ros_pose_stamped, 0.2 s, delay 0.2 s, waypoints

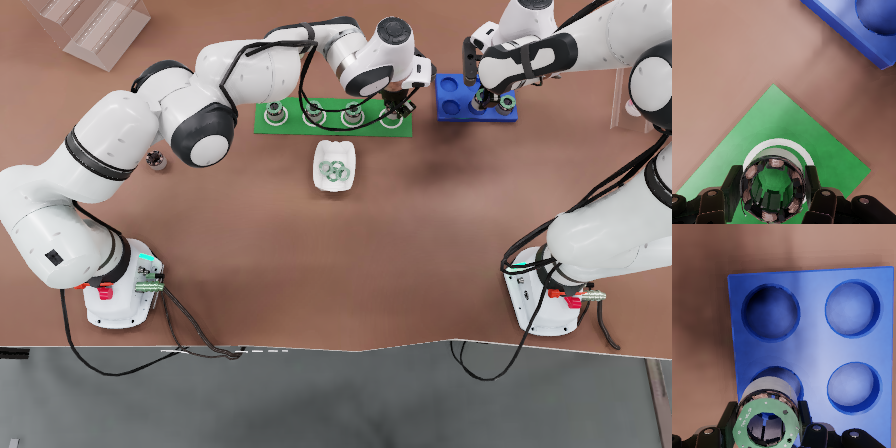R 478 -402 72, 0 0 -100, 100 -1 0, 47. L 457 -159 44, 11 -14 -98, -75 -66 1, 46. Camera -238 3 1142, 31 -1 -95, 2 -100 1
right_pose: {position: {x: 0.4777, y: -0.4016, z: 0.0721}, orientation: {x: 0.711, y: 0.704, z: 0.001, w: 0.001}}
right_gripper: {position: 0.0470}
left_pose: {position: {x: 0.4574, y: -0.1593, z: 0.0437}, orientation: {x: 0.907, y: -0.411, z: 0.081, w: 0.040}}
left_gripper: {position: 0.0459}

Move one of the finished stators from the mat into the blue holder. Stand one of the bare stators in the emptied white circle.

right_pose: {position: {x: 0.4831, y: -0.4031, z: 0.0709}, orientation: {x: 0.711, y: 0.704, z: 0.000, w: 0.000}}
right_gripper: {position: 0.0072}
left_pose: {position: {x: 0.4523, y: -0.1567, z: 0.0324}, orientation: {x: 0.908, y: -0.410, z: 0.080, w: 0.037}}
left_gripper: {position: 0.0057}
